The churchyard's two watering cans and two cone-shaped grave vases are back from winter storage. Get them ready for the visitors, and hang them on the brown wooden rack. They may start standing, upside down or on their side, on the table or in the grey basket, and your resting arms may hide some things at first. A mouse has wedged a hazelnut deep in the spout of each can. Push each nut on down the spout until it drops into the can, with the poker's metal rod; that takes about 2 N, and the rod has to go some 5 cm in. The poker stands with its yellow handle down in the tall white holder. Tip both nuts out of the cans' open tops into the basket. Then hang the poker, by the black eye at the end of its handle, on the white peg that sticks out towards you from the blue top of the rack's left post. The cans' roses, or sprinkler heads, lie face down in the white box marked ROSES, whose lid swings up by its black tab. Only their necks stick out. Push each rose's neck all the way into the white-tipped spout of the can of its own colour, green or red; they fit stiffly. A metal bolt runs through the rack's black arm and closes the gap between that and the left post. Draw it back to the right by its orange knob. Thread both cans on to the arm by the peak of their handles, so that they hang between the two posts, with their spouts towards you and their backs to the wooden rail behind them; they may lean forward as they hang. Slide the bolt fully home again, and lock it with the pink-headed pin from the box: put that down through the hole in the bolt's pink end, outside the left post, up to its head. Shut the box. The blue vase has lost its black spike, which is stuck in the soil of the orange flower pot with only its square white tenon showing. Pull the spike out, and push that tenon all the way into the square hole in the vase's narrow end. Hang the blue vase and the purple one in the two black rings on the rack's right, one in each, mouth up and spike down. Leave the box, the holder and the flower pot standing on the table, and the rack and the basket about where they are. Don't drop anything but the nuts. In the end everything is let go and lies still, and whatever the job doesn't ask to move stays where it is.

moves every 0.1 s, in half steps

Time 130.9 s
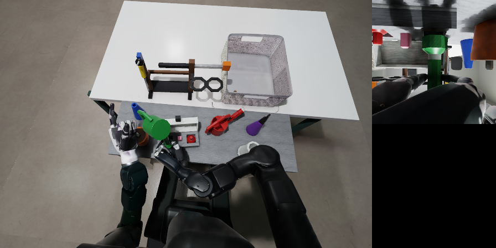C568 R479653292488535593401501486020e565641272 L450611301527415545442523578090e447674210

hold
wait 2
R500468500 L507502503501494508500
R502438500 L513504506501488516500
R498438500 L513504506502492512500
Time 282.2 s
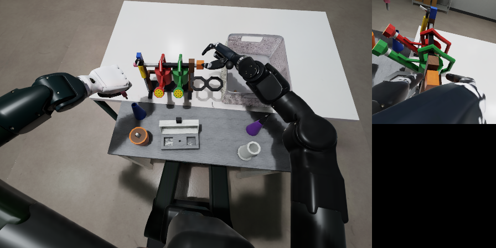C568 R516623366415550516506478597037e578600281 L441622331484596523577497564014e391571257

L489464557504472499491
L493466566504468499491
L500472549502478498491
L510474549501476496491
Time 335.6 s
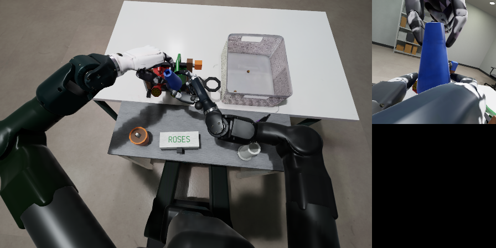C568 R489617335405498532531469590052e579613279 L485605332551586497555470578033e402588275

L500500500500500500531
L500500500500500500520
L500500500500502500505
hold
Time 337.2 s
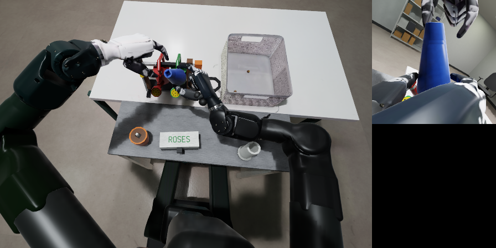C568 R492611336405503532524441578052e582609280 L480596333551586498555469577050e401583273

R507468495536490484490e514490498
R505472493534490482490e514492498
R505478491532492485490 Le497490494
R500482488532490483490 Le497488494
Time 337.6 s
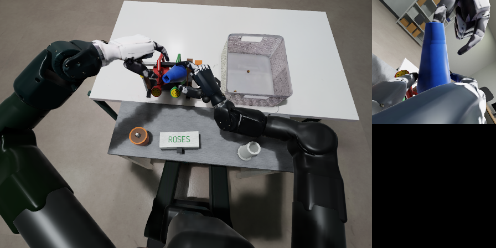C568 R492607335404510528510422562052e583606279 L480596333551586497556470577050e401582273

R495482483531488481490
R493484481533486478490
R490488477531486479490
R488492478529486477490e504480499
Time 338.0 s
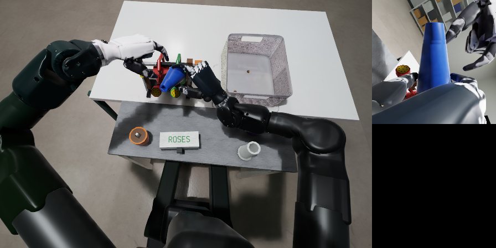C568 R491606332405518525495411545052e584601279 L480596333551586497556470577050e401582273

R486494474528486475490e502480500
R488496474529486477490
R485500472528486475490
R483504470528486475490
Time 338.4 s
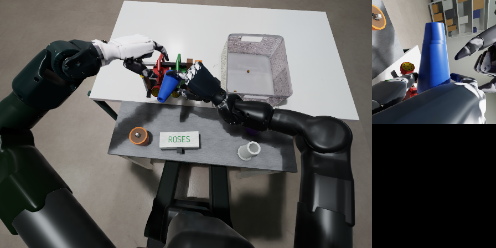C568 R488607327408533523472406522052e583596279 L480596333551586497556470577050e401582272

R483506470526488475490
R484506474521490478490
R487506480517492481490
R490506486514494486490
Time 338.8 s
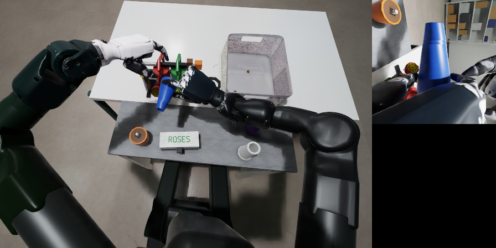C568 R486608323412542523459409507052e582591279 L480596333551586497556470577050e401581272

R490506489512496488490 Le497488494
R490508489510496488490 Le497488494
R488508486510496488490
R490506486512496488490
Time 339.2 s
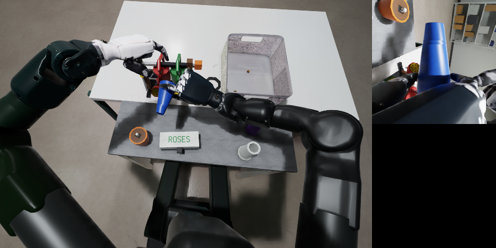C568 R484610321415547524451413499052e581588279 L480596333551586497556470577050e401580272

R492504491509498492490
R495500497
hold
hold
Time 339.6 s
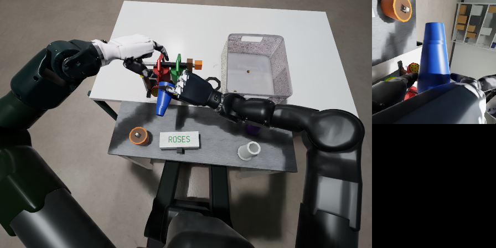C568 R484610320416548525449414497052e580587279 L480596333551586497556469577050e401580272

hold
hold
R490510487510496488490
R482520479522494476490
R475522474528492471490
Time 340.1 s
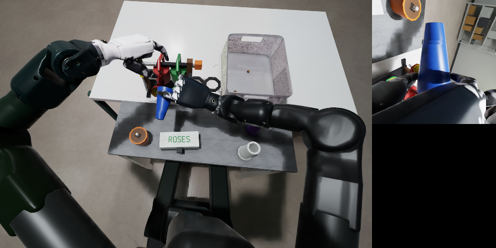C568 R483613319420553527442419490052e579585279 L480596333551586497556469577050e401580272

R475520474528492471490
R474520476530494473490
R474520476530496473490
R472522476530496473490
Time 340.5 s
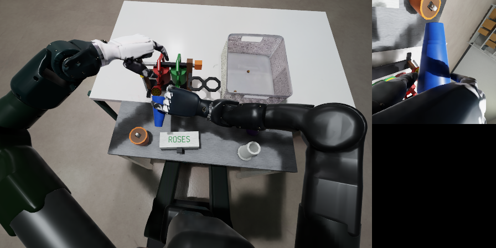C568 R478618314432562539427438471052e572578279 L480596333551586497556469577050e401580272

R470522477530496473490e469484499
R470522479532498474490e472492501
R470520481531500479490
R469522483531500479490
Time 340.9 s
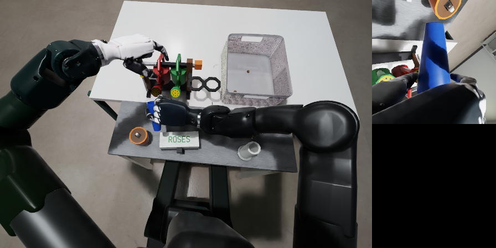C568 R473623311444563554418461459052e566576279 L480596333551586497556469577050e401580272

R465520482533500478490e477522508
R463516484534502482490
R465518485530506487490 Le497490494
R463518486531508489490 Le497488494
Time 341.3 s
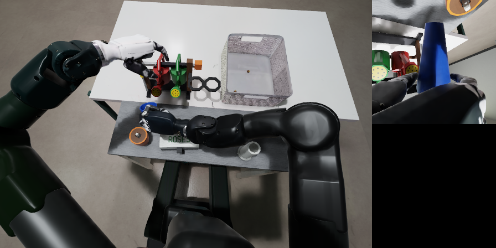C568 R467626310455553572412485455052e561580280 L480596333551586497556470577050e400579272

R459514482531506493490
R456510481532508497490e459556509
R456510481532510499490
R455510475530510499490
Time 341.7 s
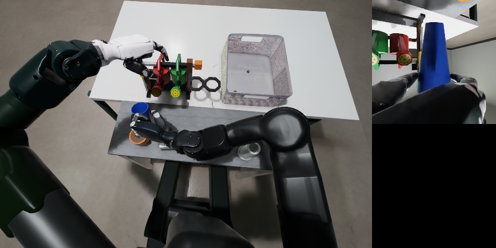C568 R461626309461536585409498459052e555588281 L480596333551586497556470577050e400578271

R453506473533510503490
R452502469530510507490e440560496
R457504471524510510490
R472512478513508504490
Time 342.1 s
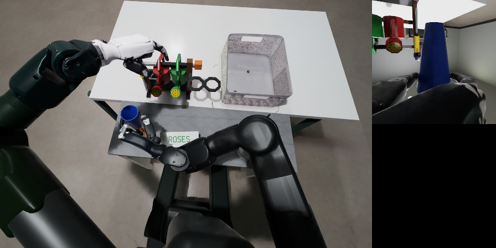C568 R453624304468512594405500467052e543598281 L480596333551586497556470577051e400578271

R477516482509506503490
R479510485513506504490e485566494
R486512490509506503490e495572497
R495528497
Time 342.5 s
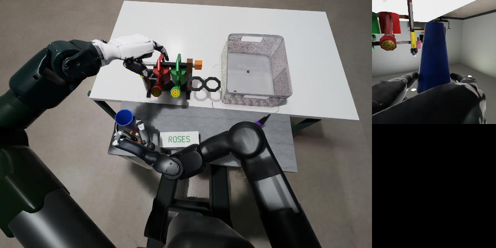C568 R449624301469504595405499469052e539606280 L480596333551586497556470577051e400578271

R500528502
R500522502503504495490e507550495
R500522502504504497490e511560494
R503532504
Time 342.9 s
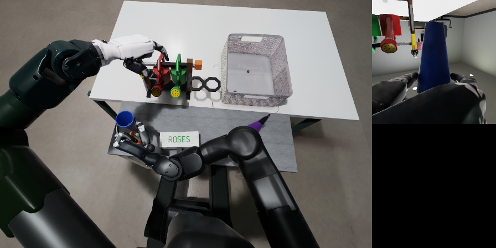C568 R449627301471503596404498471052e540614279 L480596333551586497556470577051e400578271

R503526504
R500516502501502494490e507530495 Le499490496
R500508502503500493490e508524497 Le497490496
R503512504
